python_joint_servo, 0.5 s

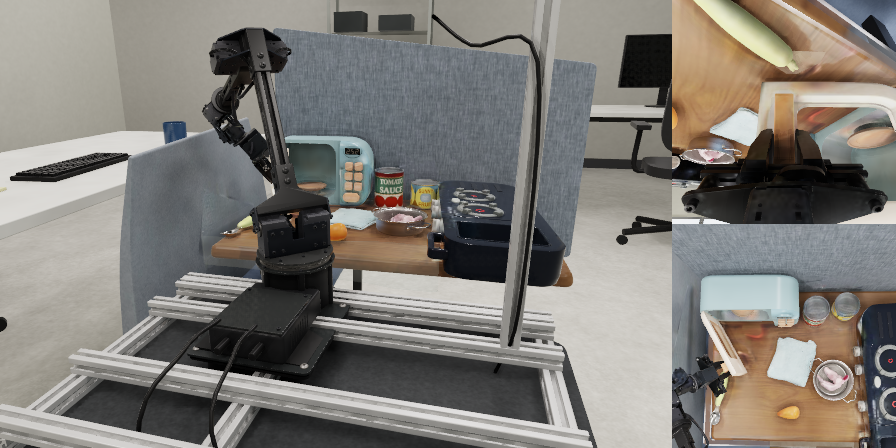R joints 43 27 -6 -37 78 109, 338 190 94, 35 -51 -79, 82 57 0, 18. Camera -559 -235 293, 91 29 -30, 30 -95 -1
arm.servo_j([0.748, 0.479, -0.110, -0.645, 1.369, 1.899])
arm.gripper.move(0.018)

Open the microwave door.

arm.servo_j([0.763, 0.495, -0.142, -0.627, 1.401, 1.923])
arm.gripper.move(0.014)
